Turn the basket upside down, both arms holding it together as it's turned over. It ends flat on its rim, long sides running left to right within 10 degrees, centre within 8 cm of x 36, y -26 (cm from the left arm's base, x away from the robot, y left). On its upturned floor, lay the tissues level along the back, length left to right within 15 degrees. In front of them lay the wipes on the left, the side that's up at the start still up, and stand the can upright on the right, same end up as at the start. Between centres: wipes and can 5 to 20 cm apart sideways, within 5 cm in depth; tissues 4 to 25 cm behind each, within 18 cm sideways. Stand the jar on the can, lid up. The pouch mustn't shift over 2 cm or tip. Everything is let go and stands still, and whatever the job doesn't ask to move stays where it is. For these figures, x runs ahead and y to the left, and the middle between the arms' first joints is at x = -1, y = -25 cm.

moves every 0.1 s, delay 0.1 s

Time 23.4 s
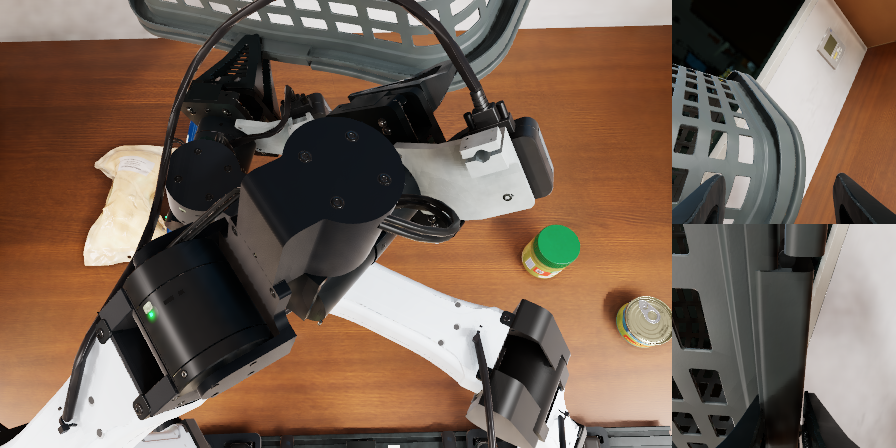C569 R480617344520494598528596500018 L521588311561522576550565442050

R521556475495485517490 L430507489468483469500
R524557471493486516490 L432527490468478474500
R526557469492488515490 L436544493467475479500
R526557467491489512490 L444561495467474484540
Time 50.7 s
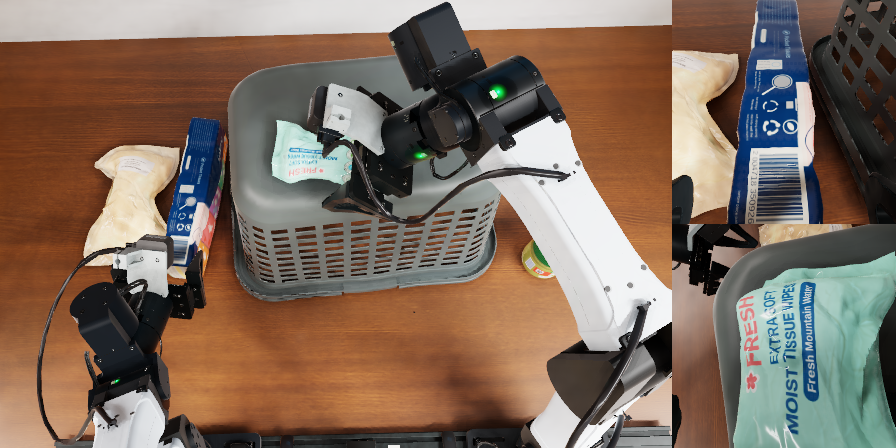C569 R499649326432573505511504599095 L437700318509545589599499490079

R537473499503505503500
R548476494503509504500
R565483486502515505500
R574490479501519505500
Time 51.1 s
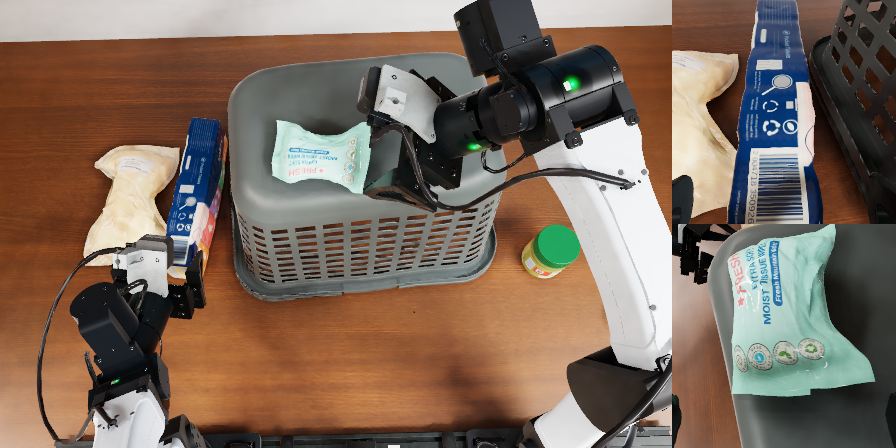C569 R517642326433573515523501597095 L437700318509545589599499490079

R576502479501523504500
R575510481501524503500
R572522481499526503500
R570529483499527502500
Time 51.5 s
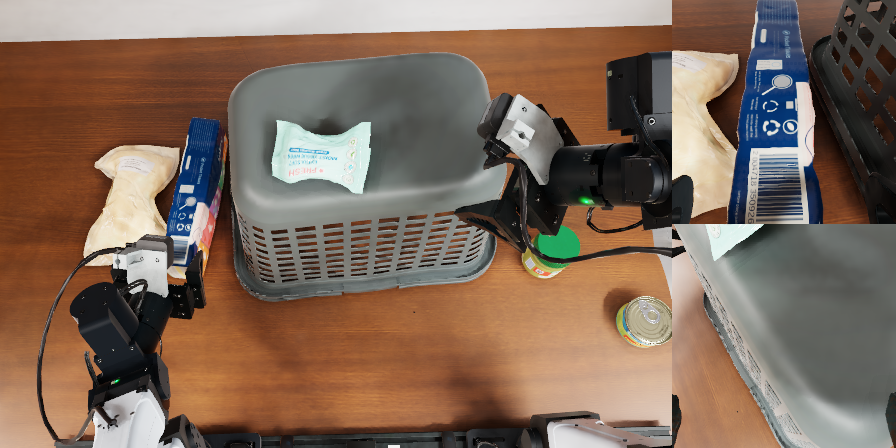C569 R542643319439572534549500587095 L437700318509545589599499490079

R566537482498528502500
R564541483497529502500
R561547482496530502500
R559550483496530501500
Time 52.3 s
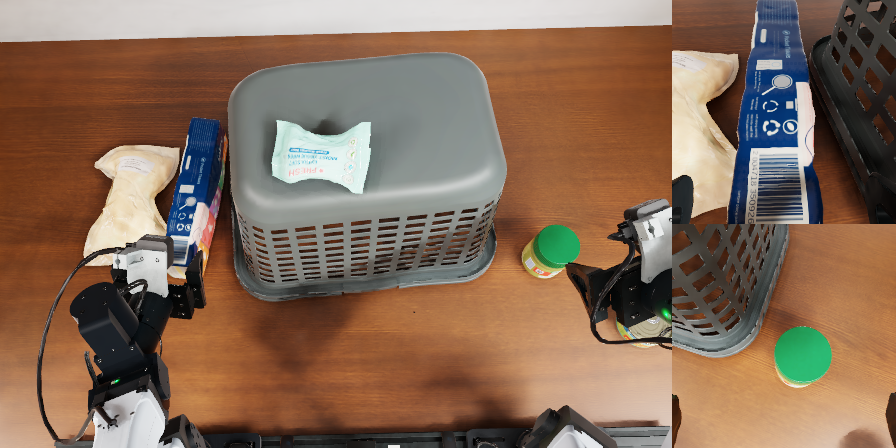C569 R587674305478574563595501532095 L437700318509545589599499490079

R553560472492532502500
R550560470493532503500
R543555470493530503500
R537551470493528504500
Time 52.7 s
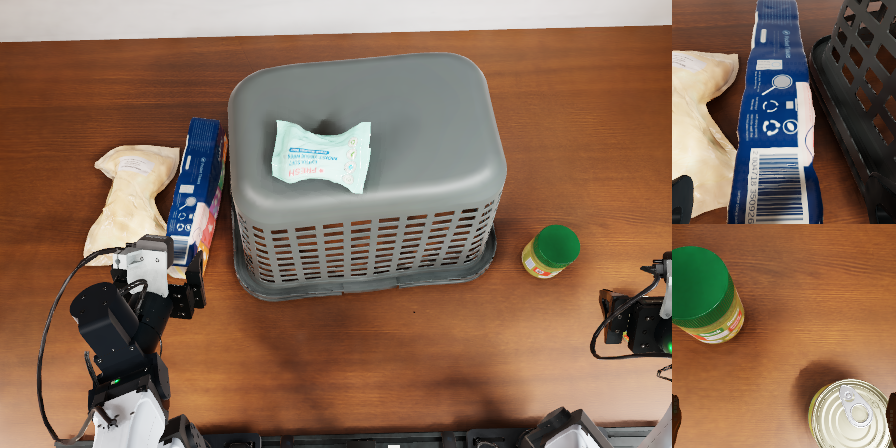C569 R605693297503577564600499497095 L437700318509545589599499490079

R529543474494523504500
R524537476495520505500
R513524484496514505500
R505514490497508505500
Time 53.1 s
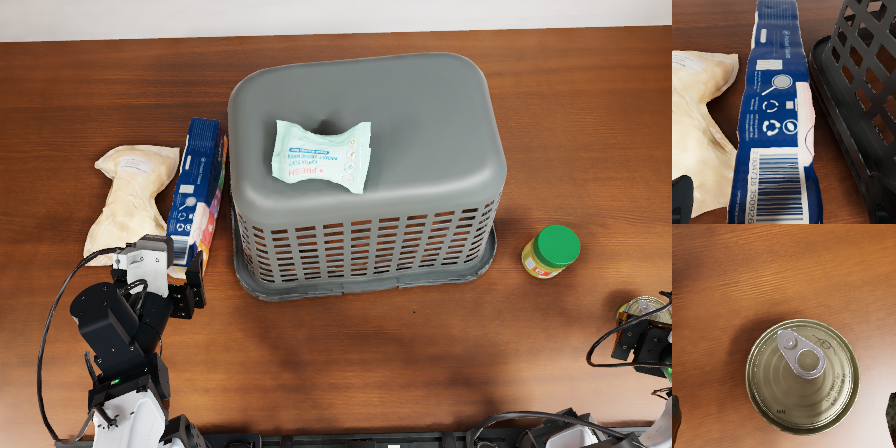C569 R616706289517579558597498474095 L437700318509545589599499490079

R501507495499504504500
R501505497499503503500
R500505497499503503500
R500505498499502503500
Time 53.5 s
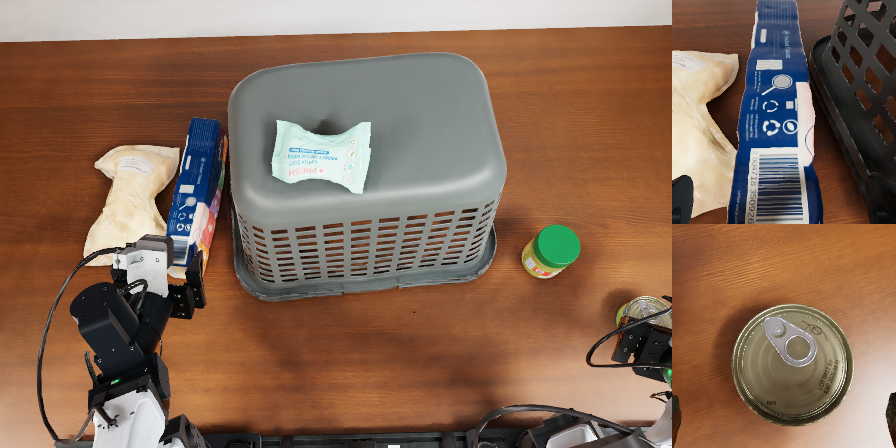C569 R616707288518580557596499471095 L437700318509545589599499490079

R500504498499502503500
R500503499
hold
hold
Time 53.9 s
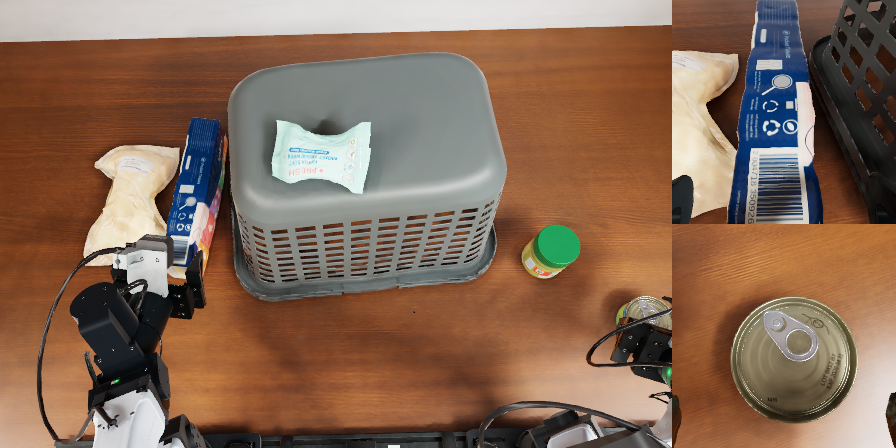C569 R616708288517581556595501469095 L437700318509545589599499490079

hold
R505508506 L500508507
R509517512 L500517513
R506525515 L501527515
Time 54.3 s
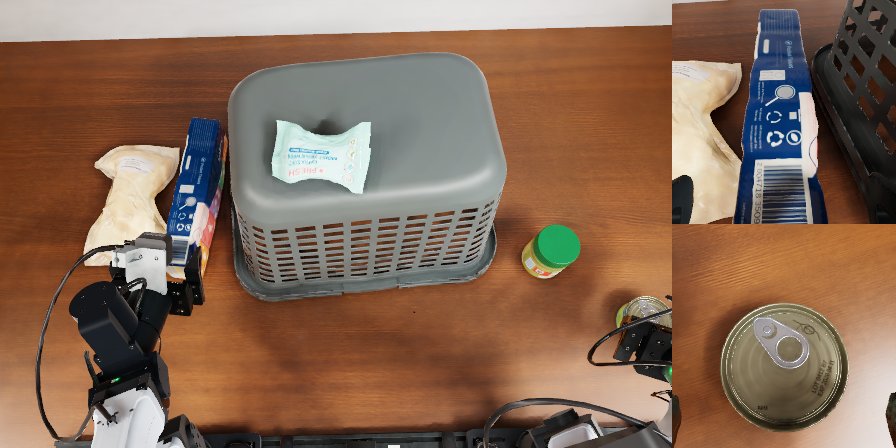C569 R620710289520580556595499468095 L437699321509541591599502489079

R500527516499499503500 L503534513495498498500
R498523515 L502530512496497498500
R498520513 L501528510495496498500
R497515510 L499521507496496498500
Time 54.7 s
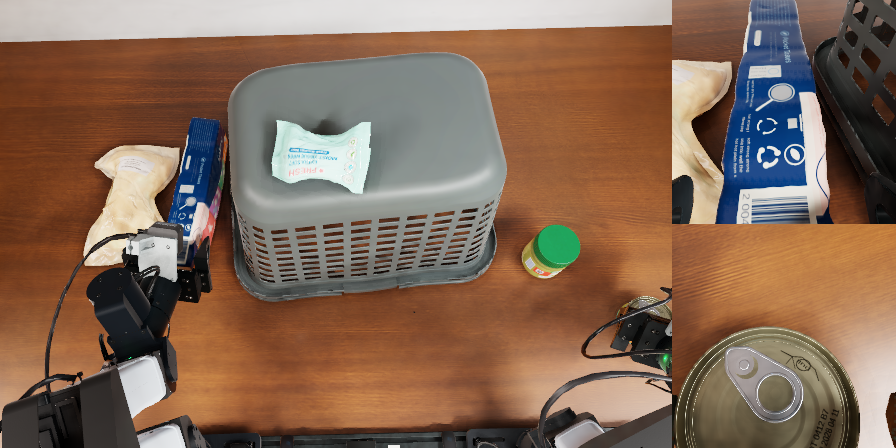C569 R622717294519580557595500468095 L438707326510542590599502488079

R497511507 L498513508498497499500
R496507505 L497506507499497499500
R496504503 L497503505
R496502503499499500495 L497501504500498499495
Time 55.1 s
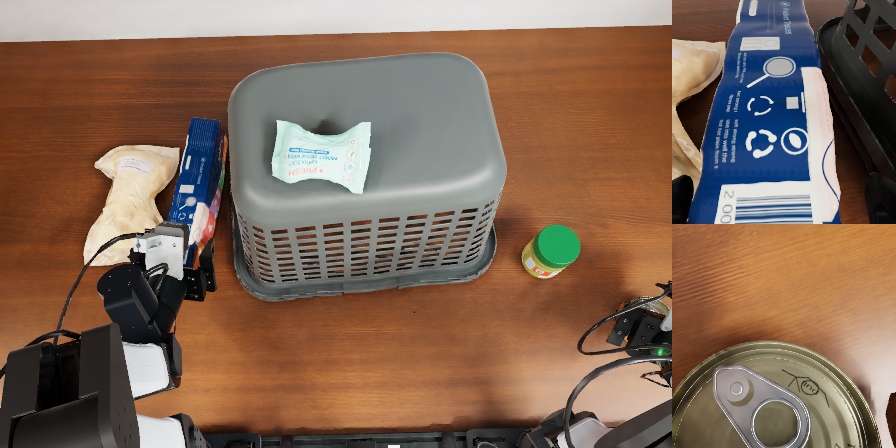C569 R622721295519581556594501467095 L438712327510545589599501489079

R496501503499498500495 L498501503500498499495
R496501503500498500490 L498500503500498499490
R497500502500498500490 L498500503500498499490
R497500502500499500490 L498500503500498499490
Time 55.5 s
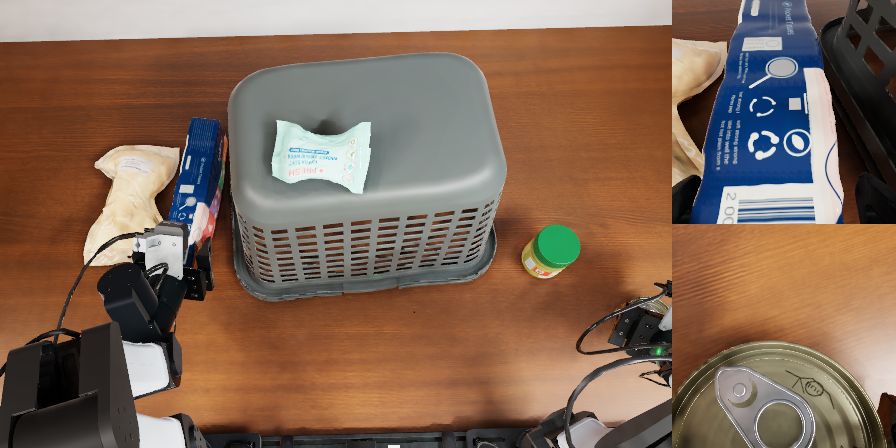C569 R621721296519581556595501467082 L438712328509545589599500490066

R498500502500499500490 L499501502500499499490
R499500501500499500490 L499500501500499500490
R500500500500500500490 L500500500500500500490
R500500500500500500495 L500500500500500500490
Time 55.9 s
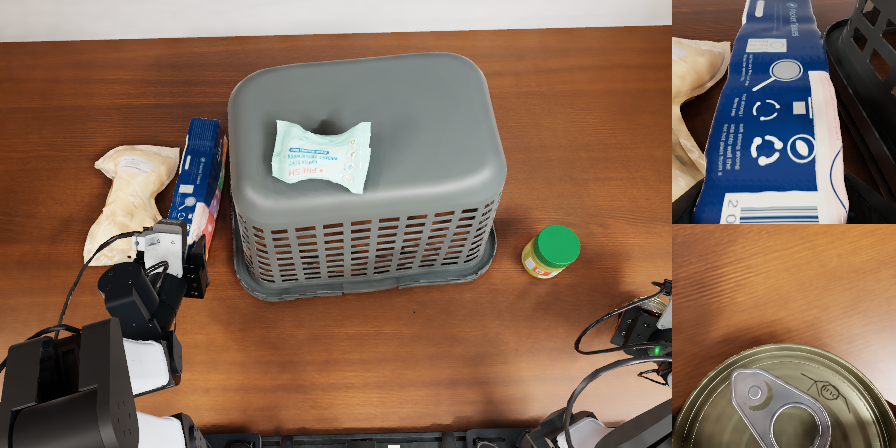C569 R621721296518581556595501468074 L438712328508545589600500491054

R500500500500500500495 L500500500500500500490
R500500500500500500495 L501500500500500500490
R500500500500500500505 L500500500500500500490
L500500500500500500490
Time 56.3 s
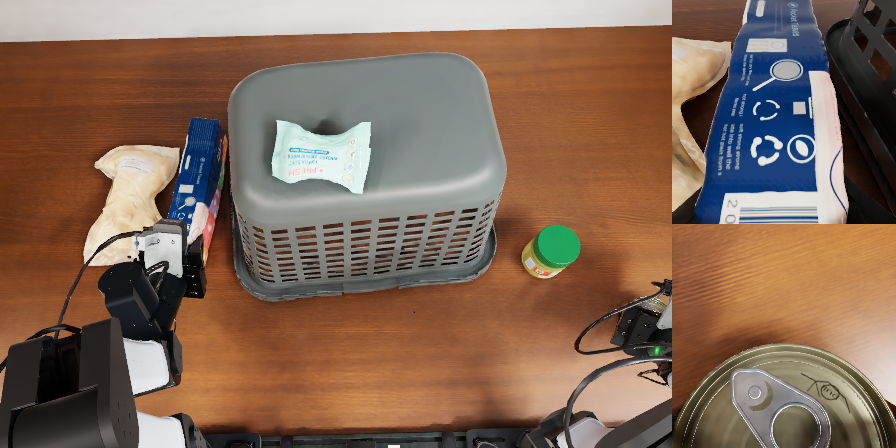C569 R621721296518581556595501468074 L438712328508545589600500491048

L500500500500500500495
L500500500500500500495
L500500500500500500495
L500500500500500500505
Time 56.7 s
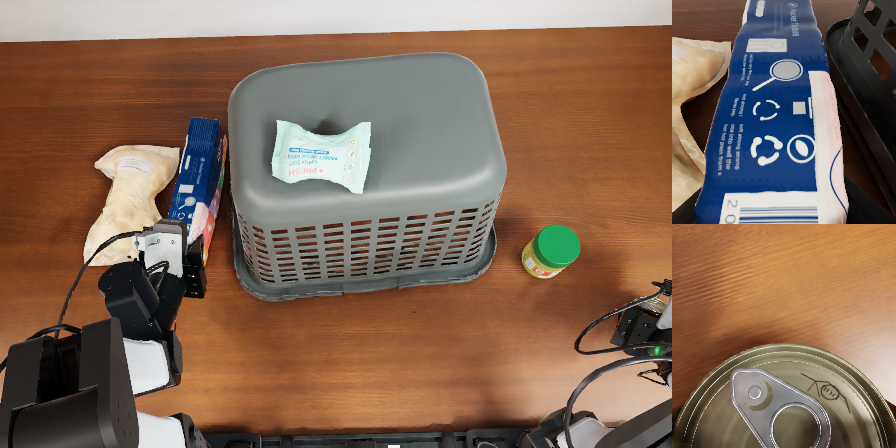C569 R621721296518581556595501468074 L438712328508545589600500491048

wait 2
R500490500500500500490 L500493500500500500490
R500479500 L500486500
R501465505501499499490 L500479500
R506454512503498496490 L500474502
R505436524505495493490 L499462510505501501490
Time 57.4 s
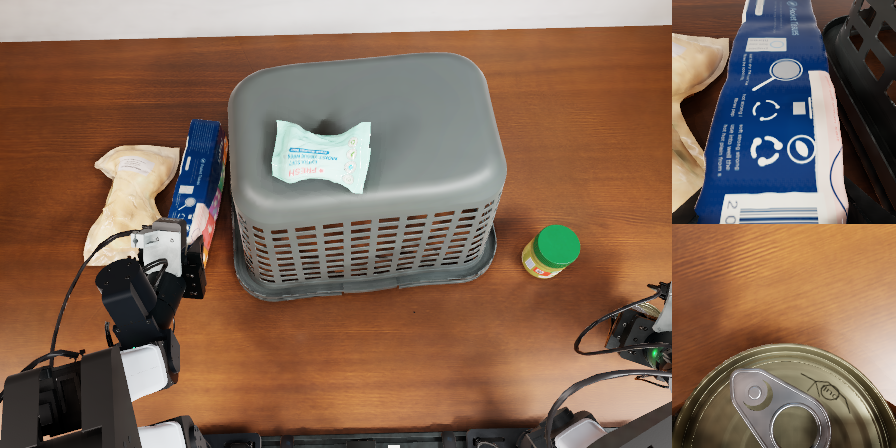C569 R616717294512584552595505469074 L438710327509549587600498491047

R497425531505493493490 L499451517507502501490
R488419536506491493490 L500431527509504501490
R483417537507491494490 L502418533509505501490
R477419535506491495490 L503409538509508501490
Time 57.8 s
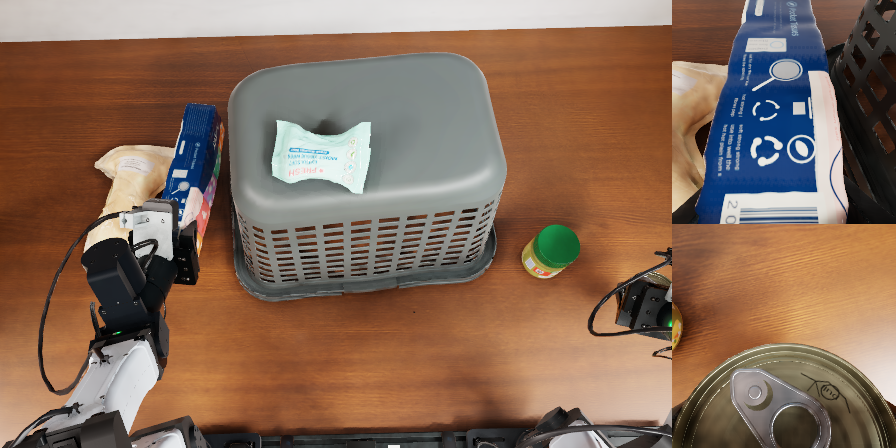C569 R610696303507584554598504482074 L438696333510550586599498490047

R473420534506491495490 L502406540508510501490
R469421533506490496490 L504408539507513501490
R467422532506490496490 L505411540506515502490
R464425531506490497490 L509418539505519502490
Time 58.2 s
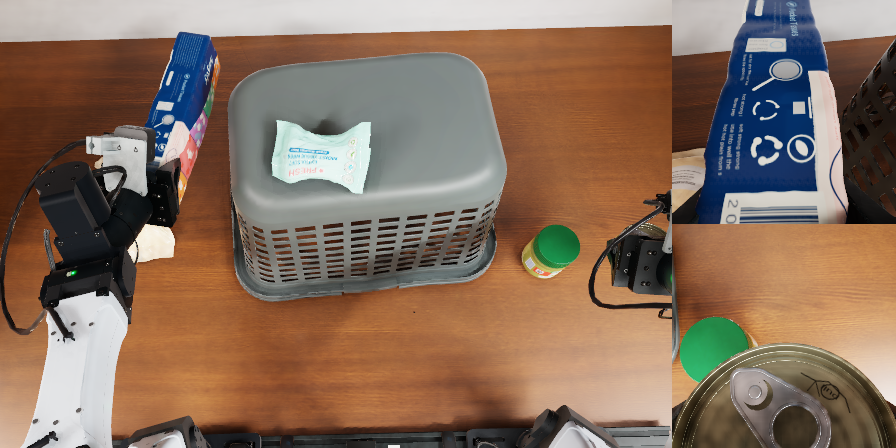C569 R599677312500583555600503496074 L438671344517548586598497483047

R461430531505490498490 L512420539506522502490
R456434529504489499490 L520423535507526501490
R453436528505489499490 L526426531508529501490
R447443527505488499490 L542437521509535500490
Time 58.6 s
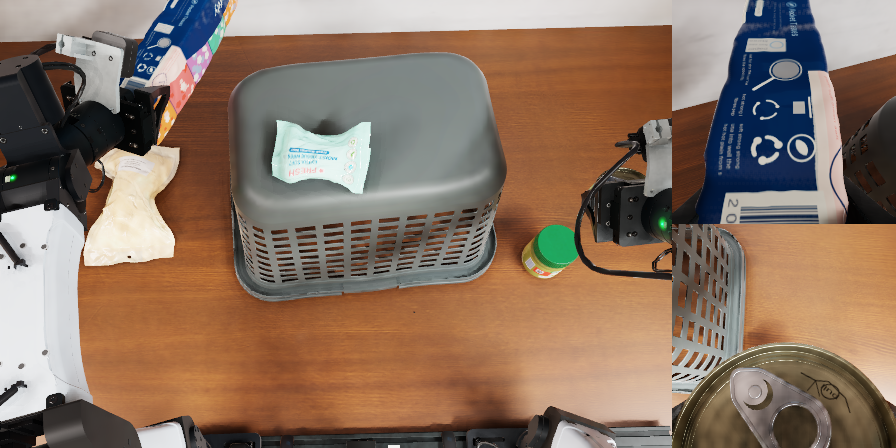C569 R580654323490583555599502516074 L441645359536549580592496462047

R443449525505488500490 L554447513510540500490
R437461522503487500490 L570465499509545499490
R433470519503487500490 L577476491510547498490
R433481515503488500490 L578488483510547496490
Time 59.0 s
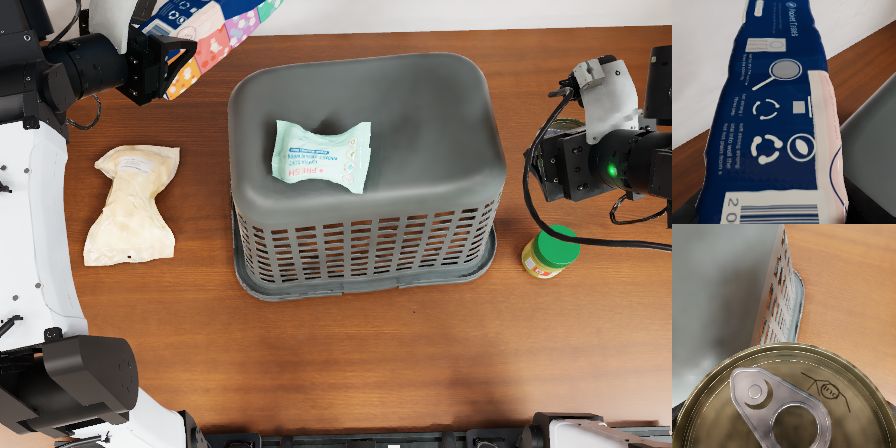C569 R557643331478583552593502536074 L459635363564548560571494430047

R434488511503489500490 L577493479511546495490
R443494509503492500490 L570497478511541494490
R450496511504494500490 L564498480511537494490
R462496511505496501490 L551497482510530494490
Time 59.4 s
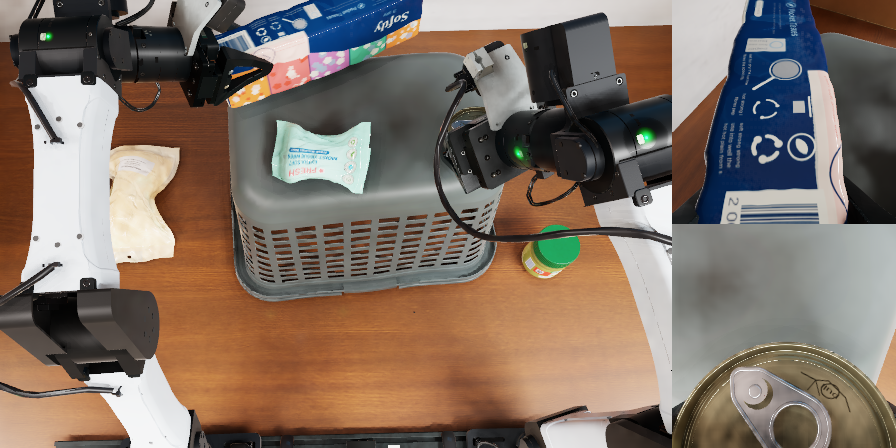C569 R536645333471584547587502550074 L480637358583546533540493409047

R470495510505498501490 L541496485510525493490
R484491507505500501490 L524493490509516494490
R494489505505501501490 L512490493507510494490
R500486505505502502490 L505489495505506494490
